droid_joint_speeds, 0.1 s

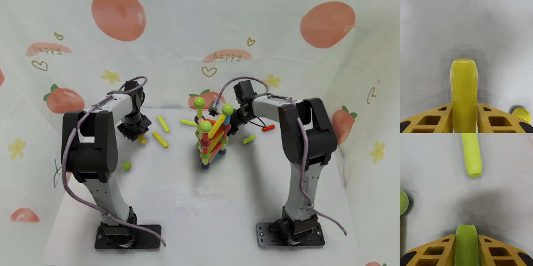R joints 16 116 72 -27 -32 -45, 385 -48 34, 13 60 -79, 92 -36 -12, 17. L joints -2 108 71 -48 -7 -44, 357 261 38, 10 12 -99, 68 -73 -2, 17. Camera -124 20 829, 52 0 -85, -1 -100 -1

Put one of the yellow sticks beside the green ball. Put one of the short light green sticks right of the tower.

[-0.04, -0.03, 0.02, -0.19, -0.03, -0.05, 0.88, -0.02, -0.02, 0.01, -0.12, 0.00, -0.02, 0.87]
